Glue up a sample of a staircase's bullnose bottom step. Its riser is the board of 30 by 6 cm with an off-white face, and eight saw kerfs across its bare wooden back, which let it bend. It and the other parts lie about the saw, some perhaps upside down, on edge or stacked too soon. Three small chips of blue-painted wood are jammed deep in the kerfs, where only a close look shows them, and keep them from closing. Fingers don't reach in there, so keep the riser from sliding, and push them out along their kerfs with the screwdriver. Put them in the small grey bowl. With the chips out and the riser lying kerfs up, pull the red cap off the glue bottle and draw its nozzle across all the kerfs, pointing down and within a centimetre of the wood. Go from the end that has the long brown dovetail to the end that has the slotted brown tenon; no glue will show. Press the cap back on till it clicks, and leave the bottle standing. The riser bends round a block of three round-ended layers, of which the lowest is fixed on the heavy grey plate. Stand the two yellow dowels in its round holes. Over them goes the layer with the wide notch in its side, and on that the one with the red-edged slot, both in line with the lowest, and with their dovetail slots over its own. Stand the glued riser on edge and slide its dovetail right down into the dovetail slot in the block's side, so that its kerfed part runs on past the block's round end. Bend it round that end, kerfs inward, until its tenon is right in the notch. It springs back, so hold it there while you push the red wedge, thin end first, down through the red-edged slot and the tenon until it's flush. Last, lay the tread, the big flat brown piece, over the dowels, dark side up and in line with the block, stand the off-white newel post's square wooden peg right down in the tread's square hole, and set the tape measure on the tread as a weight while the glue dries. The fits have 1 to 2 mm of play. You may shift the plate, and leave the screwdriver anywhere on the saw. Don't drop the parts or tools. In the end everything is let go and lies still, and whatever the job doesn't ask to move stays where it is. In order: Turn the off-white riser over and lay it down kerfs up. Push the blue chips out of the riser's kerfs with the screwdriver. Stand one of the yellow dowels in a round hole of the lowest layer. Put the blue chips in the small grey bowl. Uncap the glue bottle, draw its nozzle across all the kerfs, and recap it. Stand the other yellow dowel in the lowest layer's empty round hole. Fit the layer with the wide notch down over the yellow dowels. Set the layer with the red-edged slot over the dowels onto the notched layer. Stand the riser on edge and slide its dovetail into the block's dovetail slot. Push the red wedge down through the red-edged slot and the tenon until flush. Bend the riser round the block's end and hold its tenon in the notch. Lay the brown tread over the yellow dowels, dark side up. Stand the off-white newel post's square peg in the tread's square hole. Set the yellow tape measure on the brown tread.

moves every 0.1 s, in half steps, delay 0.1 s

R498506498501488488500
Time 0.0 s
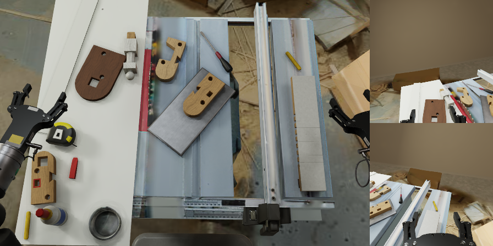C571 R589678326476528593597501525070e576704204 L427673329525525594596502473071e433702203

R496512496503478476500
R500522496501476472500
R498522494501474472500
R498522494501474472500
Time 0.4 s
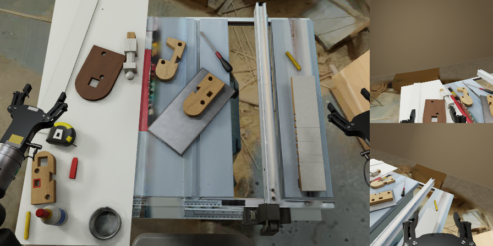C571 R587679325466530589591485539070e584702203 L427673329525525594596502473071e433702203

R498522496501474472500
R498520496501474472500
R498520496503474470500e566464491
R498520496503474470500e570458489
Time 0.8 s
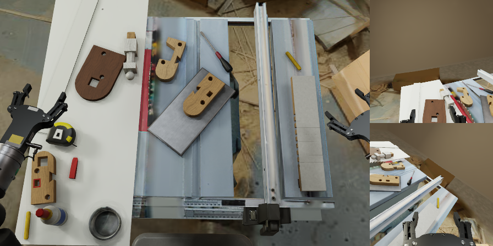C571 R586683324456536583577467555070e595697202 L427673329525525594596502473071e433702203

R500524494501474470500
R498522494501474472500
R498520496501474472500
R498516496501474472500e562446501
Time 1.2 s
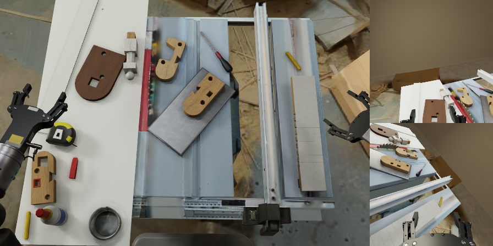C571 R585687323449544574556451567070e607689202 L427673329525525594596502473071e433702203

R498514496503476472500e566436499
R500522494501474468500
R498524494501474470500
R500516496503474472500
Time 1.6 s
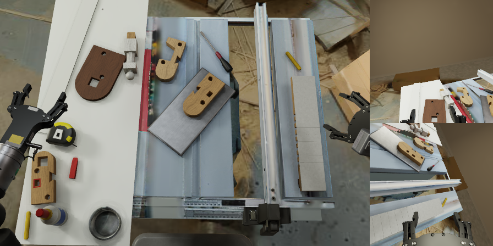C571 R584690322446554565531441574070e617679203 L427673329525525594596502473071e433702203

R498516496503474472500e545436514
R498514498503474472500e549426514
R500520494501474468500
R500518496503474470500
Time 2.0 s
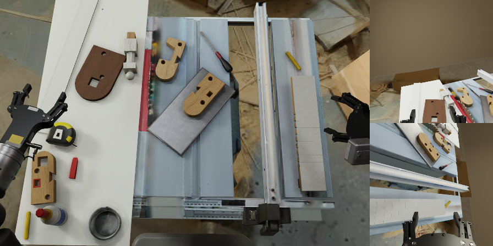C571 R583693321446563556503435576070e625669206 L427673329525525594596502473071e433702203

R498514496503474472500
R498514498503474472500e523446523
R498512498505474472500e521446525
R504514496503474470500
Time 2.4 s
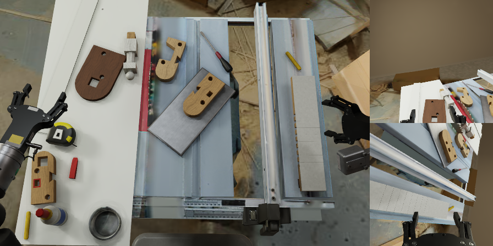C571 R582697320450573548475436572070e628661211 L427673329525525594596502473071e433702203

R498512498503474472500
R494508502505474474500
R494508500505474474500e503482526
R494510500505474474500e505476526
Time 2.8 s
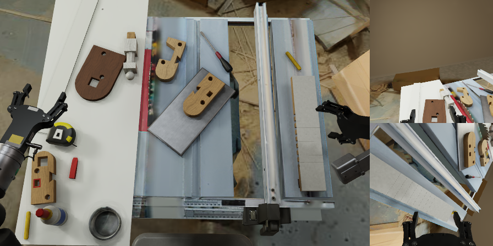C571 R582700319458581540449442564070e629659217 L427673329525525594596502473071e433702203

R498510498505474470500
R494510498503474472500
R490510498503472474500
R490510498505472474500e499484524
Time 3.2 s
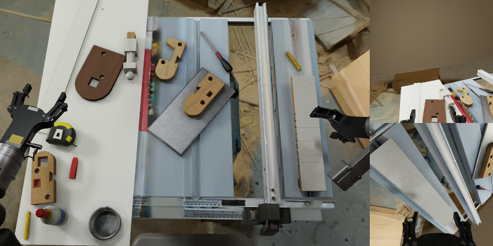C571 R583704318469589535427455551070e628657221 L427673329525525594596502473071e433702203

R490510498505472474500e503478522
R498510498505474472500
R494510498505474472500
R488512497503472474500
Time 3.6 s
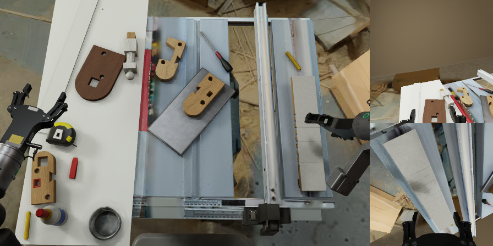C571 R582707318482593533411470534070e628655226 L427673329525525594596502473071e433702203

R488512497503472474500e497486524
R492506498501484486500e505474514
R498502500501486486500
R500506500503482478500
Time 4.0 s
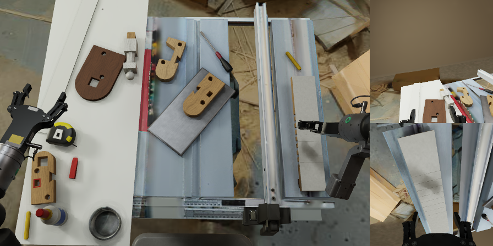C571 R581709317491594532403484519070e627654229 L427673329525525594596502473071e433702203

R492508498503482484500
R490508496503482484500e501482512
R496512496501480478500e501476516
R496506498501482482500
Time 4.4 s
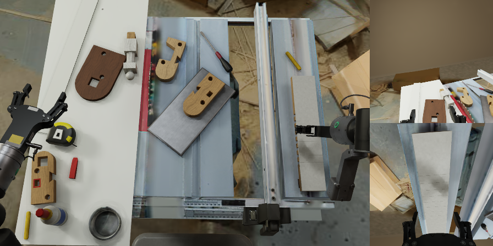C571 R580711317500595533400498506070e626653232 L427673329525525594596502473071e433702203

R496500502502492494500
hold
hold
hold
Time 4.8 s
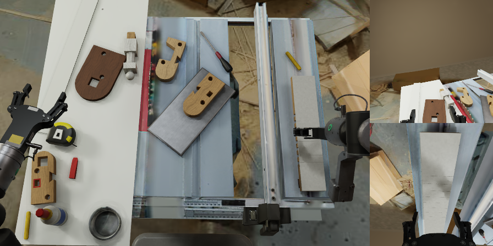C571 R580712317503594533400503501070e626652233 L427673329525525594596502473071e433702203

hold
R500520506
R500536510
R498542506
R498534504e498492508
R498528504e500486508
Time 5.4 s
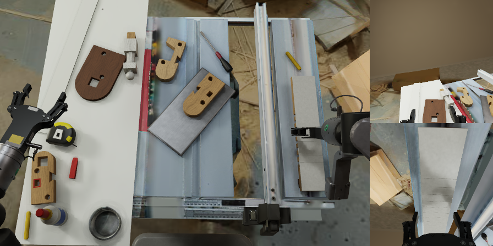C571 R580718319503594534400503500070e625654234 L427673329525525594596502473071e433702203

R506516508
R504514506
R500514504
R498516504
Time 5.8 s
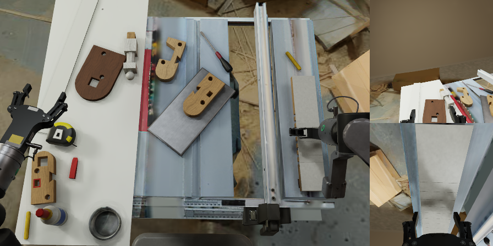C571 R580721320503594534400503500070e625652235 L427673329525525594596502473071e433702203

R498516504
R500516502e500490506
R500512500e502486506
R506500504
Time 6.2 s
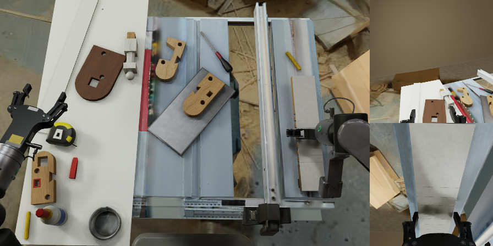C571 R580724320503594533400503500070e625652236 L427673329525525594596502473071e433702203

R504498504
hold
hold
hold
R502500500500502500460 L510502492511506512481
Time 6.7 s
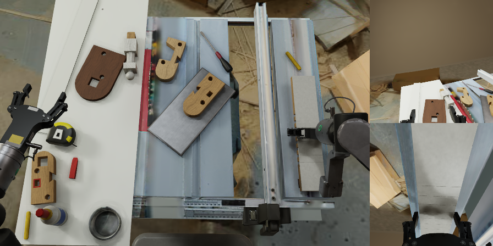C571 R580724321503594533400503501070e625651236 L427673329525525594596502473071e433702202

R500500500500502500460 L521502483519514521481
R500500500500500498460 L525512477519516525488
R500500500500500498460 L523512477521516525500
R498470500500500500460 L525516477519516525500
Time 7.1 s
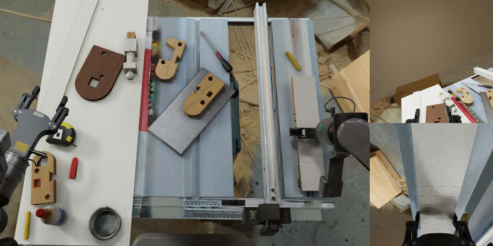C571 R580724321504594533400503501060e625651236 L432672326531515594592521466053e433701195

R498442500 L523516477519516525500
R492422504502500502490 L523512479519516523500
R488418505500502504490e504458510 L521512481517516523500
R490440504e502460510 L513510487511510516500
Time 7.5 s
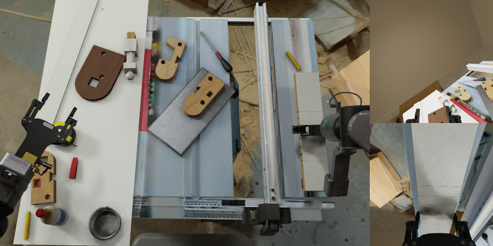C571 R579714319502595531400502502060e625648237 L437673321540506591581543461053e433699188

R474454503492504508490 L513510487513510515500
R448462490479508519490 L519508483517514519500
R458468500487506515490 L513510487511510516500
R460468500487508515490e487466529 L513510487513510515500
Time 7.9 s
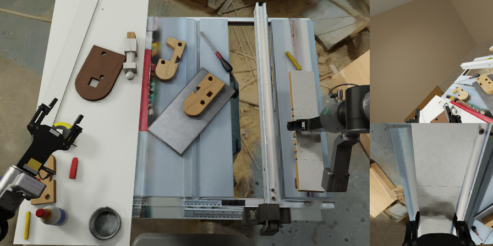C571 R572706318495597522400494506060e624642242 L440674318547502588572557460053e431698186

R445466488477510519490e484448535 L521506481519514521500
R462466500486506511490 L515510487511508516500
R462466502488508511490 L513508487511508516500
R445466488479510519490 L519506483519514519500
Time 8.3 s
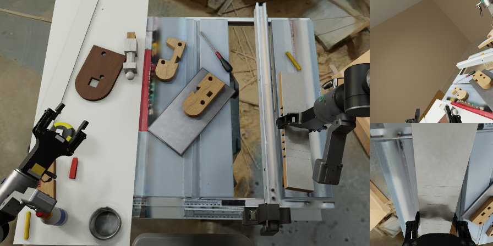C571 R563700315485598509402484513060e621636247 L443675316553499585561570462053e430697185

R460472496487506513490 L513508487513510513500
R464472500487508513490 L514508489511510516500
R445468488479510519490e479462523 L519504483517514521500
R462474496487506513490 L513504487513510515500
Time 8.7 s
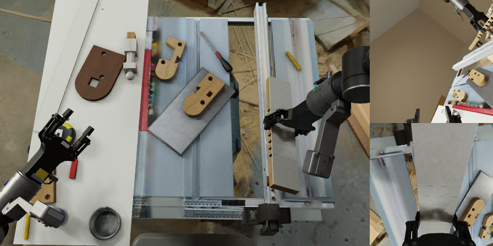C571 R553695312472596497406474522060e618630251 L447676312561497579548581466053e429697185

R462472496487506513490 L514504489515510515500
R445466488477510519490 L519504485519512521500
R458474494485506513490e479470517 L514502489513508513500
R462476496487506513490 L516500489513510513500
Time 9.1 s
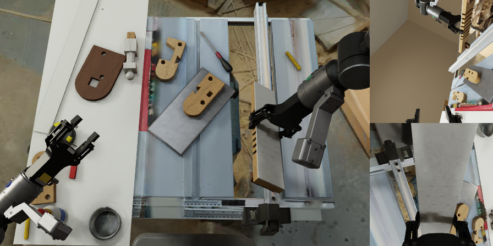C571 R543689310461591486411467531060e615626255 L450676309567497574535590473053e427696186

R445466488479510519490 L519504485519514521500
R460476494485508513490 L514502489515510515500
R460478492485506513490e481476515 L514500489515510513500
R443468487477508519490e477474515 L519502483519514521500
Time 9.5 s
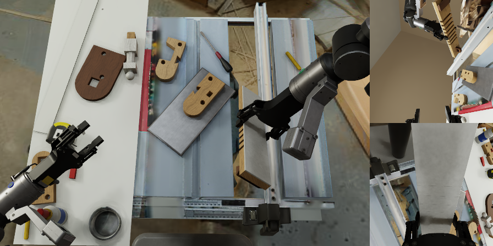C571 R534684308450584477417462541060e611623258 L454677306573497568522596481053e427697188

R462476494485506513490 L514502489513510515500
R460478494485508513490 L514500489515510513500
R445468486477510519490 L519502485519512521500
R456476490485506515490e482482511 L514500491515508513500e484494505
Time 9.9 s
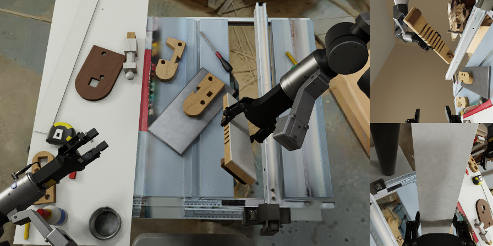C571 R525678306439573470425459552060e608621260 L457678303579500561507599491053e425697190

R458478490485506515490e482480509 L514498489515510513500e480494505
R447468488479508517490 L519508481517514521500
R460476492485506513490 L513502487513510515500
R458478490483506515490 L517506481513512517500e437462489
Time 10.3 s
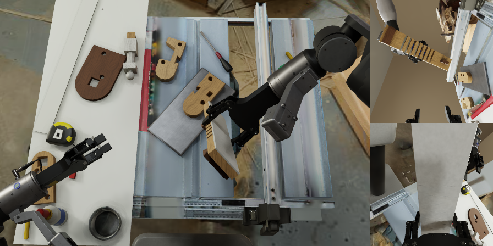C571 R515673303429561464433458561060e605619263 L460678301583502556495600503053e420695191

R441466487477510521490 L521506481519514523500
R455476488483506515490e490498506 L517508483511512518500
R455476486483506515490e490498506 L519504483513512515500e464472500
R445468484479510519490 L523506479517514521500e460470502
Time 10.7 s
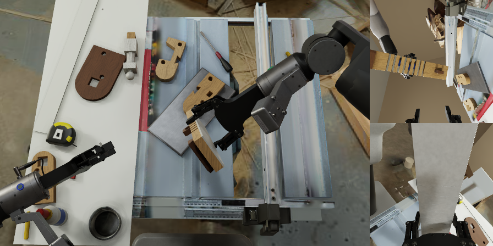C571 R506668302421547461442460570060e604621264 L463679298587508550483598514053e411689190

R457476486485506515490 L517504483511512516500
R459478486485504515490 L508502494504506504500
R453472488481506517490 Le470472495
R455476484483504515490 Le458458492
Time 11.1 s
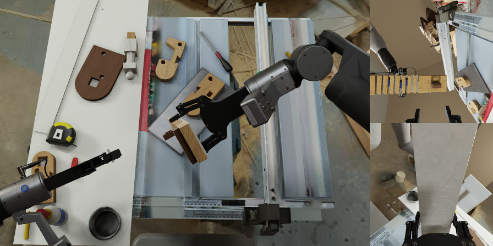C571 R497662300414533461451463579060e603622265 L466679296589511545477595523053e407685190

R473486489490502508490 L500508496
R478486491492502508490 L500506496
R476482493490504510490 Le472468495
R475484489490502508490 Le464456496
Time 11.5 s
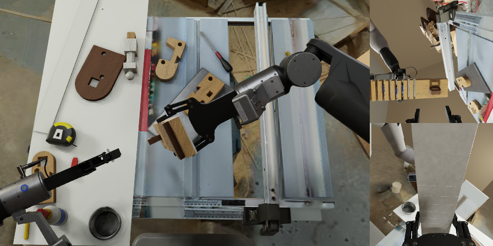C571 R491659298411524462456466583060e602624266 L466679296589510545477595523053e402680190

R480488491492502506490 L502508496
R482488493494502506490 L502504496
R486488495494502506490 Le474464499
R486488495494500506490 Le468454501
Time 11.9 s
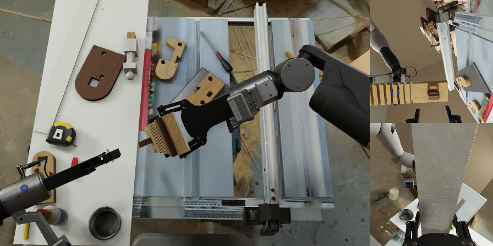C571 R488658297409518463459469585060e601626267 L466679296589511545477595523053e397675190

R486488495494500506490 L504508496
R486490495496502504490 L504504498
R490492496 Le488482501
R496494496 Le490482500
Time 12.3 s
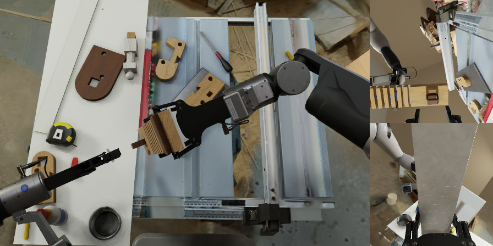C571 R486656297408514463461470587060e601626267 L466679296589511545477595522053e393670190

R498494498 L502504496
R498494498
R498496498
R500496500
